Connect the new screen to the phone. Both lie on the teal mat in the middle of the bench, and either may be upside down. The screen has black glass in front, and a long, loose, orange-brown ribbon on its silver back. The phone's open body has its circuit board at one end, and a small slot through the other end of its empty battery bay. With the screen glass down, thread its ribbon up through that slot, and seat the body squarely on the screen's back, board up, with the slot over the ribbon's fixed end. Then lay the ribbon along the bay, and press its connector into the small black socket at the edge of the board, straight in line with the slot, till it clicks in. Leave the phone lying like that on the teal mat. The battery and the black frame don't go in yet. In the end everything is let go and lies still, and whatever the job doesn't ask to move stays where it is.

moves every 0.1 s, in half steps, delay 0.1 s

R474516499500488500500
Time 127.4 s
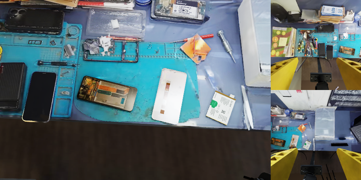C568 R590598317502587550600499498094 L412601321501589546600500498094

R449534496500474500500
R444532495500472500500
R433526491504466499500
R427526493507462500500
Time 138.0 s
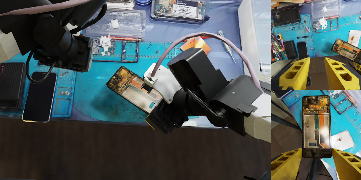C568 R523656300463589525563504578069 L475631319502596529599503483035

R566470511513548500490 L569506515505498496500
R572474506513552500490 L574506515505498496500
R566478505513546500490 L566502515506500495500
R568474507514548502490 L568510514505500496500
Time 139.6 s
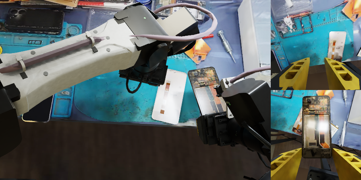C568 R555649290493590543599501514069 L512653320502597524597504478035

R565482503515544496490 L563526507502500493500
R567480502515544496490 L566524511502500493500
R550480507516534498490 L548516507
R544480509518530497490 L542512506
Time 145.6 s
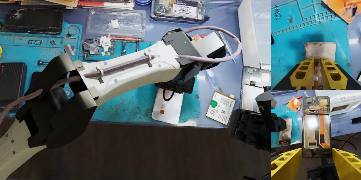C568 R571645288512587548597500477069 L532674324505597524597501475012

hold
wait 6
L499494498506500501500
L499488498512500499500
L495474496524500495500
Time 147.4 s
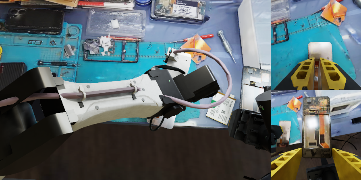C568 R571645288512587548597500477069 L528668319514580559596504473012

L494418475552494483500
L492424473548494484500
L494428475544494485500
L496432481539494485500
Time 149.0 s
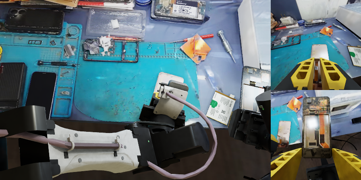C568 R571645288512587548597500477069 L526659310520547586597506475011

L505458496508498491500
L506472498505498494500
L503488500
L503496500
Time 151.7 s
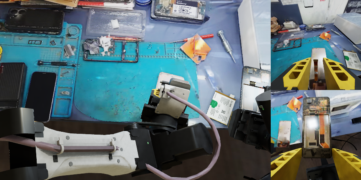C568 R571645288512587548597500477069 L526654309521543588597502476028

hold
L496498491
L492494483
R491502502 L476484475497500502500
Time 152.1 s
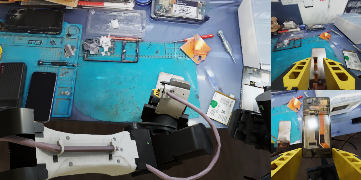C568 R571645288512587548597500477069 L527654308521543588597502476028

R484502505 L460474473494500502500
R472502509 L437464480491498502500
R467500513 L419470486487498502500
R472496513504508499490 L430486490486500505500
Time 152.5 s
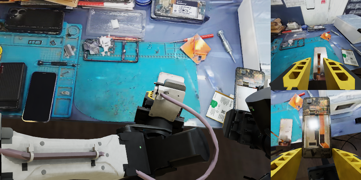C568 R567646288510588546598499480069 L520646305521546586597502476028

R474496515506512501490 L427496500484500505500
R468496517506512501490 L420502510482500509500
R462496519506510501490 L406502518478500511500
R460496517506510501490 L409496519477500510500
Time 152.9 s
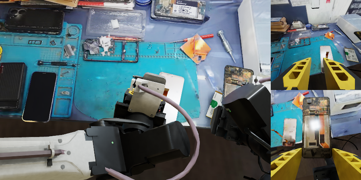C568 R560647290510588545598499479069 L509641306520552583597500477028

R460496517507510500490 L411498515478504511500
R463496518507508500490 L417504513480506513500
R476496515507508500490 L439516506482506513500
R482492513507508500490 L448520501484506515500
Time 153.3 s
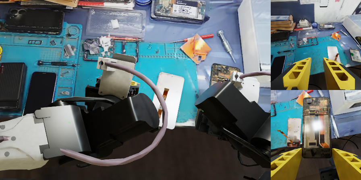C568 R554648292512589544597499477069 L496635309520558579598497478028

R483492510507506500490 L451524502484506515500
R481494512506504498490 L450522503485506514500
R486494511506504498490 L456520501487506512500
R487494510506504498490 L462524499488506514500
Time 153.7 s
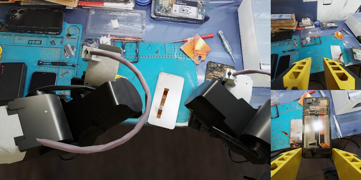C568 R551648293512589544597499476069 L491633311519562576597497477028

R490494507506504498490 L466528498488506514500
R492494509506504498490 L466528498490504513500
R492494509506502498490 L468526497490504513500
R492494509507502500490 L468526497490504513500
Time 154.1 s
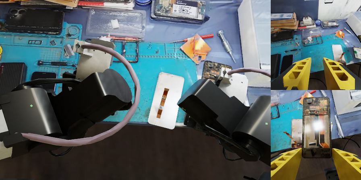C568 R549648294513589544597498475069 L488632311519565574597497477028

R493494508506502498490 L469526498490504513500
R496494505506502498490 L475528496491504512500
R499494506506502498490 L481528494493504510500
R501494504506502498490 L484530495493502510500
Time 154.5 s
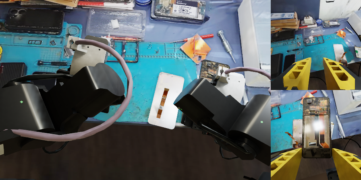C568 R548648294513589544597499474069 L486632312520566573597497476028

R501494504506500498490 L484532495493502510500
R501494504506500498490 L484532495494502512500
R501494504 L484532495494502512500
R502496503 L488526497494502509500
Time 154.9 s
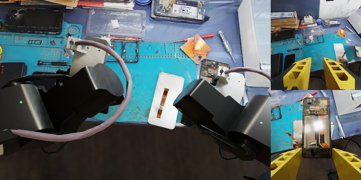C568 R548648294513588546597499474069 L485634311518567572597499476028

L492516499496502505500
L497510500
L499506498
hold
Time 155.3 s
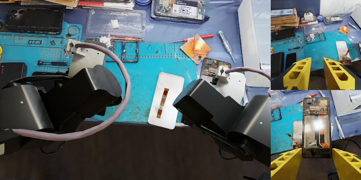C568 R548647295514587547597498474069 L484635311518569571597501475028

hold
R475502516
R450508533
R442512539
R448518534498500494490
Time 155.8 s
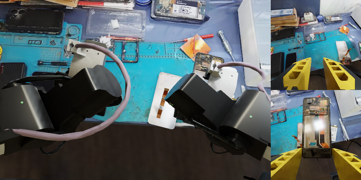C568 R541648300512587548597500475069 L484636311518569571597501475028

R456516531
R460514527
R470514523
R482510513
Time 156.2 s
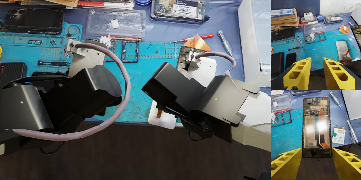C568 R534649305513587548597499475069 L484636311517569571597501475028

R486512511
R487512510
R486516511
R486516508
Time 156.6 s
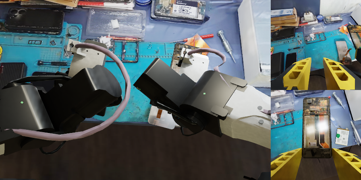C568 R531650306513587548597500475069 L484636311517569571597501475028

R486514508
R486514508
R487514510
R492512506
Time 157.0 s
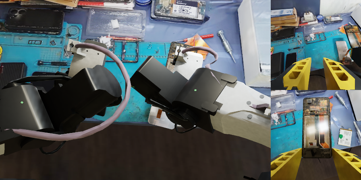C568 R529651308513587548597500475069 L484636311517569571597501475028

R497510502
R500508500
R500508500
R500510500
R502508499
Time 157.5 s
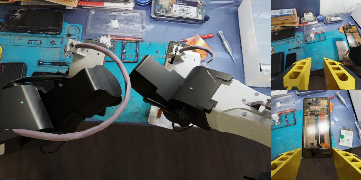C568 R528652308514587548597499474069 L484636311517569571597501475028

R502504499
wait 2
R500506500
R497508500
R497512500
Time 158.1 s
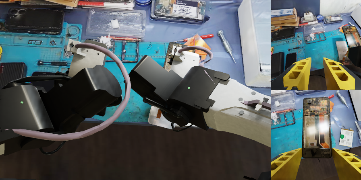C568 R528653308514587548597498474069 L484636311517569571597501475028

R499514498
R500510497
R505510496
R506510495
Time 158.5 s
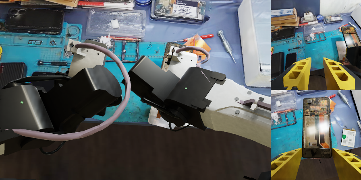C568 R527653309513587548597499475069 L484636311517569571597501475028

R506508495
R506508495
R506508495
R506508495
R506508495
R506508495
R506508495
R503506498
hold
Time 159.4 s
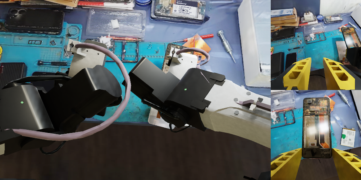C568 R528654308514587547597498474069 L484636311517569571597501475028

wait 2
R500504500
R500506500
R500510500
R500512500
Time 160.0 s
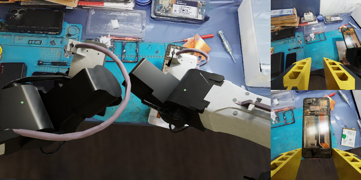C568 R528655308514587548597498474069 L484636311517569571597501475028

R502512499
R502512499
R500512497
R499514496
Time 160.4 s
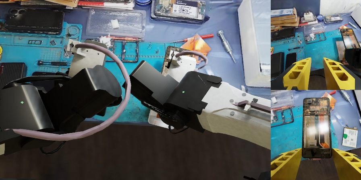C568 R528657308514587548597498474069 L484636311517569571597501475028

R500514493
R498514491
R499508496
R500504497
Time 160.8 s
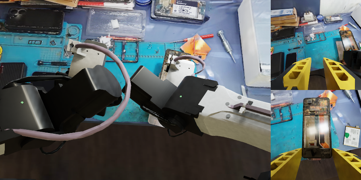C568 R528660307514587547597498475069 L484636311517569571597501475028

hold
hold
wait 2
R495518486
R492534473501498502490
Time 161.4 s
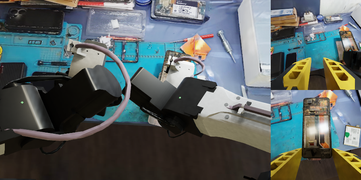C568 R527660306514587548597498475069 L484636311517569571597501475028

R496534471
R498532474
R496526481
R496526481
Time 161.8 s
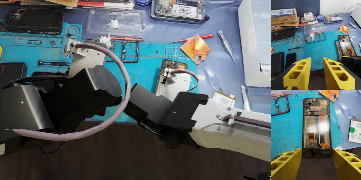C568 R526666302513587548597499476069 L484636311517569571597501475028

R500522483
R499516486
R499514488
R500514490
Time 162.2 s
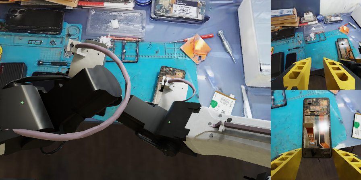C568 R525669299513587548597499476069 L484636311517569571597501475028

R500514490
R500514490
R498510491
R499506496
